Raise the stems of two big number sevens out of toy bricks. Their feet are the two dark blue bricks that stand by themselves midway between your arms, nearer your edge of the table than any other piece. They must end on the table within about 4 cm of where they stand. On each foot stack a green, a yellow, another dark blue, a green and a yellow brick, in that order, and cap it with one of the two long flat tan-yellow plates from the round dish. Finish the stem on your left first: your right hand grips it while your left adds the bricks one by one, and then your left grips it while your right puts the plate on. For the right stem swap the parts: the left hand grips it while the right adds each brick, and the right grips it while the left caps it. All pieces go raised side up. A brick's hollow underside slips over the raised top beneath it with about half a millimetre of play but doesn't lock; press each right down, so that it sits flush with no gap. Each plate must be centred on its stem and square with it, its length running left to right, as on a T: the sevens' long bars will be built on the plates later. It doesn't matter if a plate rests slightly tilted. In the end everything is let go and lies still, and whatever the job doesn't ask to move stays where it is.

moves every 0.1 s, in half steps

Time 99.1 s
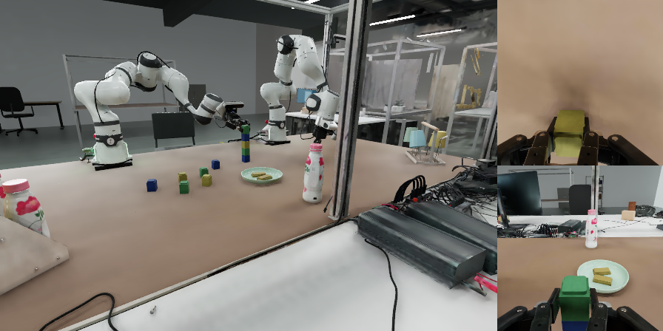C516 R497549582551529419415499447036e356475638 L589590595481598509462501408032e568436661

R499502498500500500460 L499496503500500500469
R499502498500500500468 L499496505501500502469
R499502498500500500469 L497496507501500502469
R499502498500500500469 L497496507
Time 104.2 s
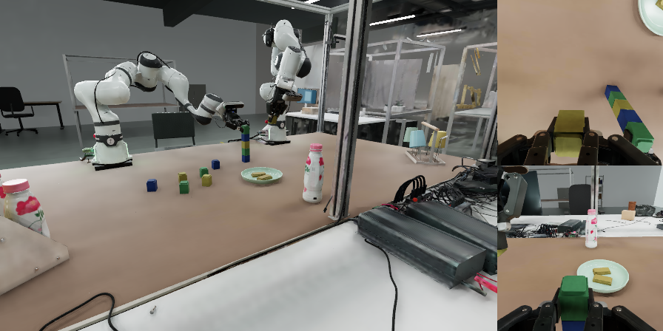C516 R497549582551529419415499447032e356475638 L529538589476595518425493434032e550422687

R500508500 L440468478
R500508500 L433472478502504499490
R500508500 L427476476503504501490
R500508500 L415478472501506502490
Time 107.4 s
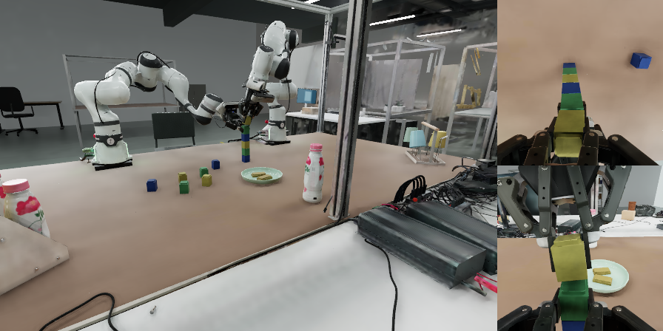C516 R497549582551529419415499447032e356475638 L497539583475595521417491445032e545426674

R500508500 L504496507
R500508500 L501496506
R500508500 L501496506
R500508500 L502496508
R500508500 L502498508
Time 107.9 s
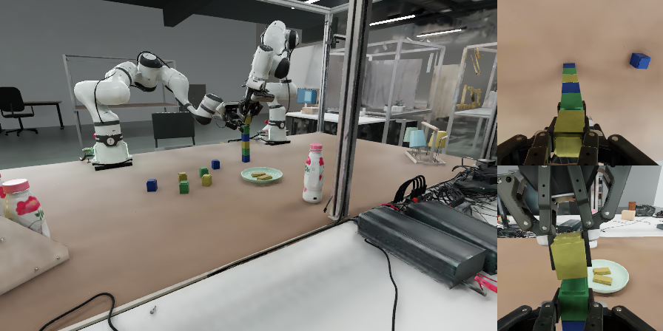C516 R497549582551529419415499447032e356475638 L497538583476595521417491445032e545426675

R500508500 L502500508
R500508500 L502502508
R500508500 L501502506
R500508500 L502502503
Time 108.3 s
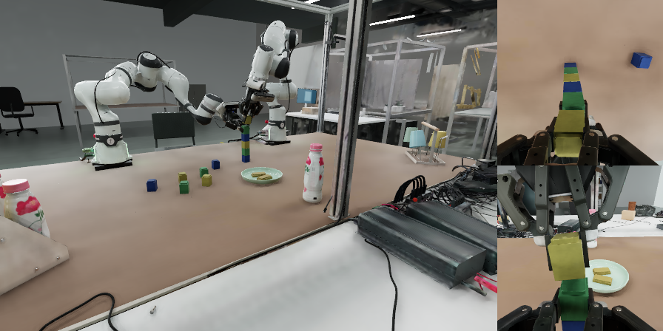C516 R497549582551529419415499447032e356475638 L498538583476595521417491445032e545426675

R500508500
R500508500
R500508500
R500508500
R500508500 L498504501
R500508500 L498508501
R500508500 L497514502501500497490
R500508500 L497516502
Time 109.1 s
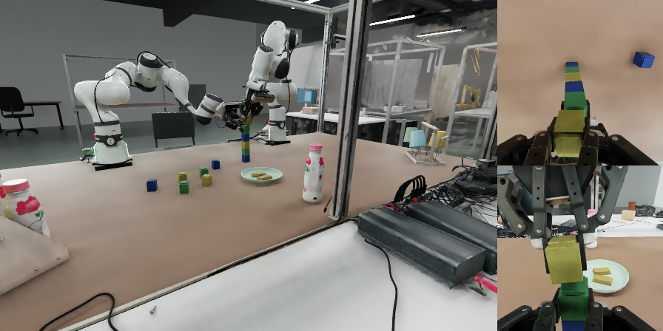C516 R497549582551529419415499447032e356475638 L498539584476595522417492445032e545426675

R500508500 L496514498
R500508500 L495512496
R500508500 L498510492
R500508500 L498508492
R500508500 L497508490
R500508500 L497508490
R500508500 L497508490
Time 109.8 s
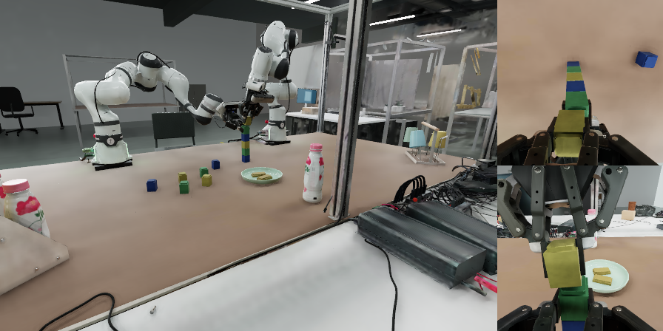C516 R497549582551529419415499447032e356475638 L498540585477595522417493445032e545426675

R500508500 L498508492
R500508500 L497508495
R500508500 L497506495
R500508500 L497506495
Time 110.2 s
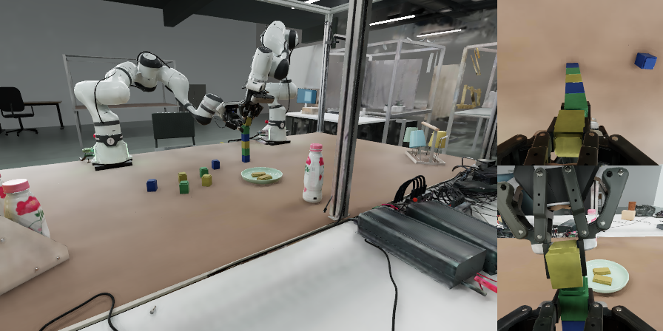C516 R497549582551529419415499447032e356475638 L498540584477595521417492445032e545426675

R500508500 L498504497
R500508500 L498500497
R500508500 L498498497
R500508500 L498498497
R500508500 L498498497
R500508500 L498498497
R500508500
R500508500
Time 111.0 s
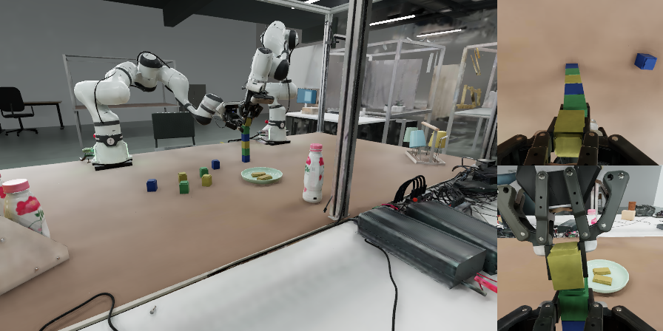C516 R497549582551529419415499447032e356475638 L497541584477595521417492445032e545426674

R500508500
R500508500
R500508500
R500508500
R500508500
R500508500 L498504508503500501490
R500508500 L497508514505500501490
R500508500 L495508519
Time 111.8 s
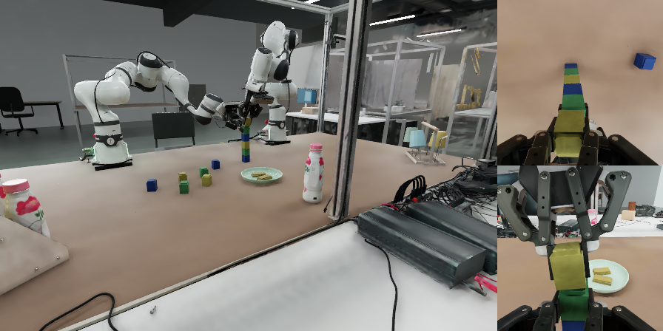C516 R497549582551529419415499447032e356475638 L497541584477595521417492445032e545426674

R500508500 L494506525
R500508500 L491506524
R500508500 L491506524
R500508500 L489504521
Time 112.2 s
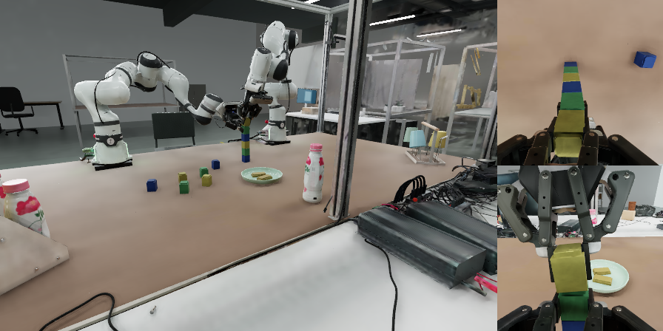C516 R497549582551529419415499447032e356475638 L496541584477595522417493445032e545426674

R500508500 L488504514
R500508500 L484504508
R500508500 L480506502
R500508500 L480506502
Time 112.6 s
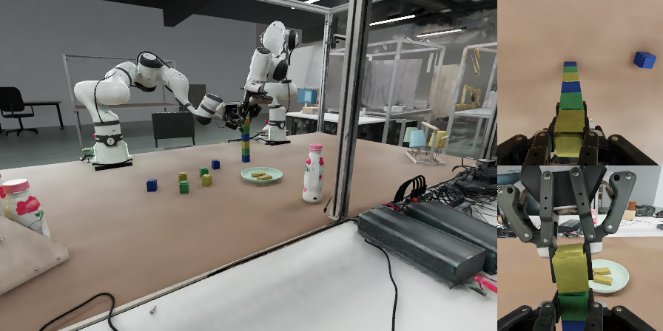C516 R497549582551529419415499447032e356475638 L496541584477595522417493445032e545427674

R500508500 L481504500
R500508500 L479504496
R500508500 L478504499
R500508500 L478504502
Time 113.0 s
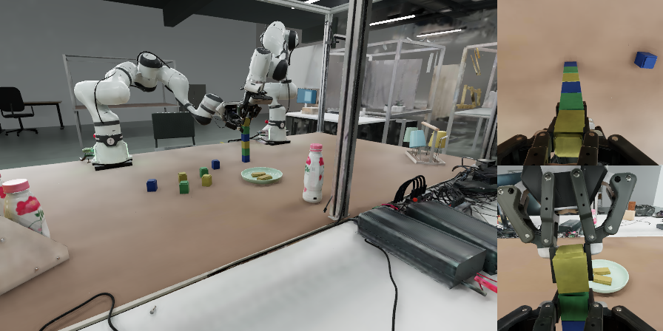C516 R497549582551529419415500447032e356475638 L496541584478595523417494445032e545427673

R501508502 L481506504
R501508502 L483510506
R501508502 L483510506
R501508502 L483510506
R501508502 L483510506
R501508502 L483510506
R501508502 L483510506
R501508502 L483510506
R501508502 L483510506
R501508502 L484510505
R501508502 L484510505
R501508502 L484508505
R501508502 L484508505
R501508502 L484508505
R501508502 L484508505
R501508502 L486514504
R501508502 L489518502501502502490
R501508502 L488518503501504497490
R501508502 L488518503500504493490
R501508502 L488518503500502488490
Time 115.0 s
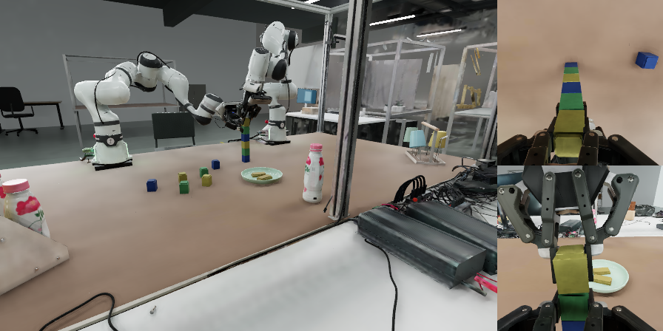C516 R497549582551529419415500447032e356475638 L496541584480595522416495446032e544427673

R501508502 L489518502499502487490
R501508502 L492516502499502487490
R501508502 L496514500499502487490
R501508502 L498512501499500491490
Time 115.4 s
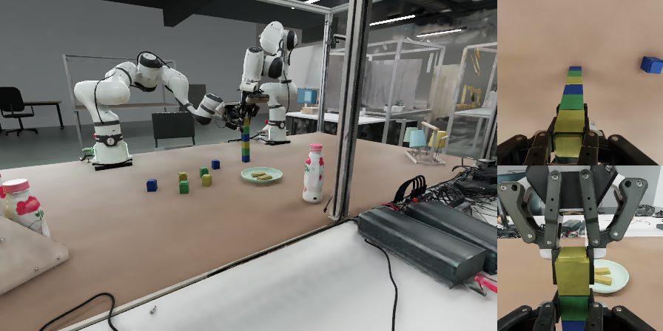C516 R497549582551529419415500447032e356475638 L496542584488597521416501446032e543427673

R501508502 L500508500
R501508502 L500508500502500499540
R501508502 L500506500502500499540
R501508502 L500506500502500499540
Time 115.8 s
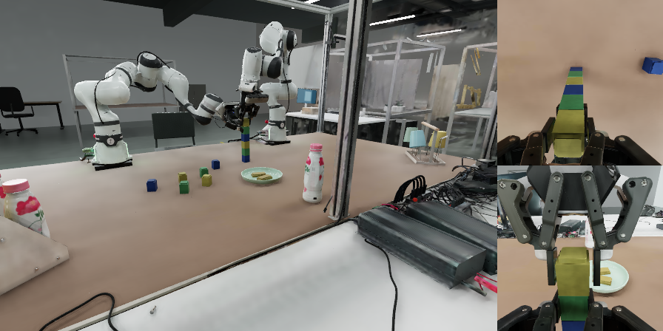C516 R497549582551529419415500447032e356475638 L495543584489597521416502446050e543427673

R501508502 L502504499500500500530
R501508502501500502540 L508474490500500500517
R501508502501500502540 L516444483
R501508502501500502540 L521416485
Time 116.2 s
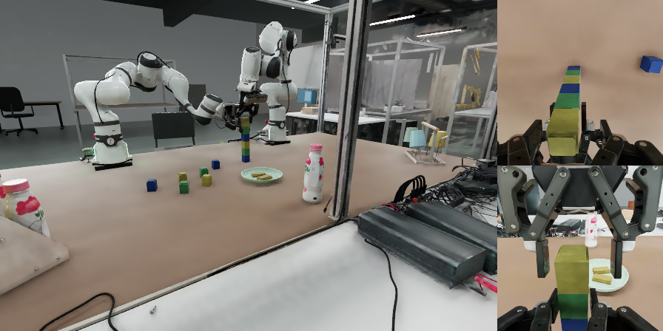C516 R496550582551530419415499447046e356475638 L494541583489597522416502447073e543428672

R503504501500500500540 L529398490
R505492501499500498528 L531410498
R488474523499500498515 L538428509489500493500
R471460545 L543446521480500486500
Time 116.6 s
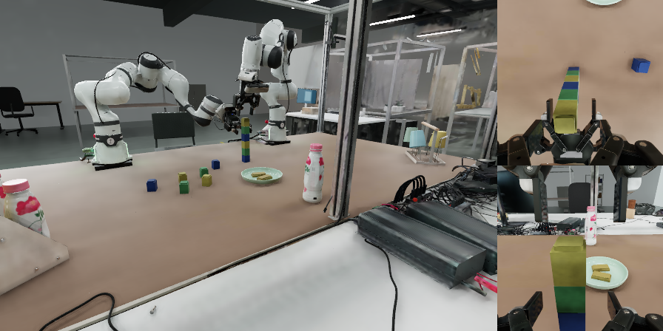C516 R496551582551530419415499447080e356476639 L496530580489597520416502446073e543426675

R466458551 L543460528479500485500
R438454549503500501500 L545470540473500482500
R415454537506502506500 L550478547466500478500
R413460522508504509500 L548484548467500480500
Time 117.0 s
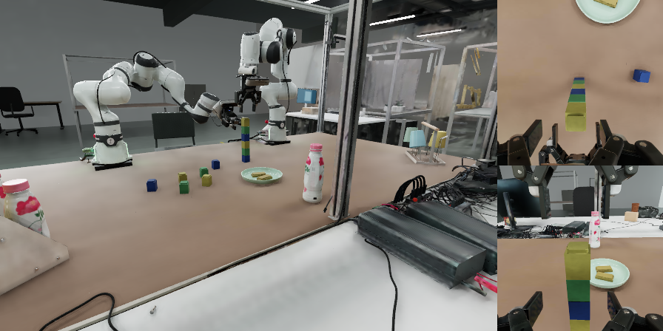C516 R491546590553528420417501444080e349473640 L499527582498600508416502446073e543423684

R402468492515504514500 L550484552469500479500
R399476468520504518500 L552484551470500481500
R394482448523502523500 L554484547469498479500
R410492456522500524500 L548486541475498485500
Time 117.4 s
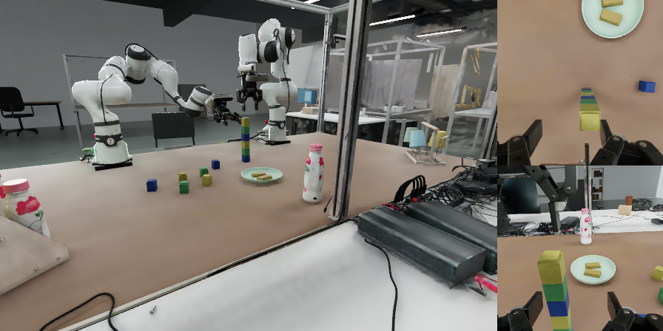C516 R480541587551535421415503447080e340463638 L503525586506600494416502446073e543420695

R409498454523496526500 L549488543474500483500
R409500454524494528500e455388429 L551486542474500483500
R404498450525492529500 L553486545470500481500
R415504460521492527500 L546486542475500485500
